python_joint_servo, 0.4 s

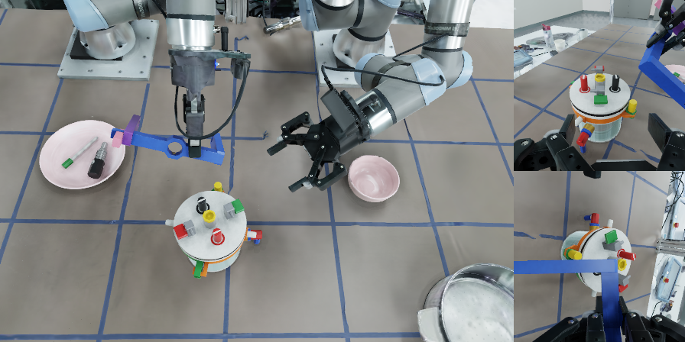R joints 116 -86 118 -158 -106 -78, 508 -64 242, 60 0 -80, 79 13 60, 19. L joints -80 -106 -132 -1 28 -304, 530 92 205, 39 -82 -41, -90 -44 2, 82. Camera 876 14 801, -50 5 -86, 1 100 5
right.servo_j([2.017, -1.494, 2.067, -2.753, -1.843, -1.358])
right.gripper.move(0.019)
left.servo_j([-1.399, -1.852, -2.309, -0.022, 0.487, -5.314])
left.gripper.move(0.082)

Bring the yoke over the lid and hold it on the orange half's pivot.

right.servo_j([2.203, -1.507, 2.310, -3.196, -1.997, -1.017])
right.gripper.move(0.000)
left.gripper.move(0.081)
